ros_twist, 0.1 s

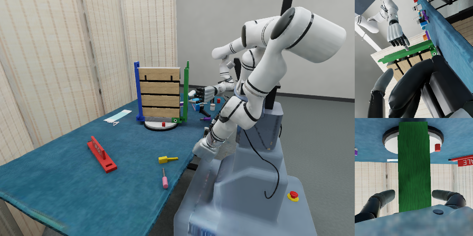R 305 -57 164, 92 25 -31, -26 97 2, 61, tips -4 83 135, -14 135 153, -15 87 76, -34 79 72, -51 80 66. L 155 241 104, 42 -91 5, 36 11 -93, 73, tips 5 77 138, 19 142 151, 21 87 84, 37 78 73, 54 80 67. Camera 1 906 486, 34 -85 -40, -93 -37 -1

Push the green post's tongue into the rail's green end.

right_twist: {linear: {x: 0.007, y: 0.001, z: -0.052}, angular: {x: -0.03, y: 0.10, z: 0.01}}
right_gripper: {position: 0.051}
right_thumb: {thumb_x: 0.002, thumb_y: 0.018, thumb_z: -0.016}
right_index: {index_x: -0.001, index_y: -0.015, index_z: -0.001}
right_middle: {middle_x: 0.000, middle_y: 0.000, middle_z: 0.000}
right_ring: {ring_x: 0.000, ring_y: 0.000, ring_z: 0.000}
right_little: {little_x: 0.000, little_y: 0.000, little_z: 0.000}
left_twist: {linear: {x: 0.000, y: 0.000, z: 0.000}, angular: {x: 0.00, y: 0.00, z: 0.00}}
left_gripper: {position: 0.078}
left_thumb: {thumb_x: 0.000, thumb_y: 0.000, thumb_z: 0.000}
left_index: {index_x: 0.000, index_y: 0.000, index_z: 0.000}
left_middle: {middle_x: 0.000, middle_y: 0.000, middle_z: 0.000}
left_ring: {ring_x: 0.000, ring_y: 0.000, ring_z: 0.000}
left_little: {little_x: 0.000, little_y: 0.000, little_z: 0.000}
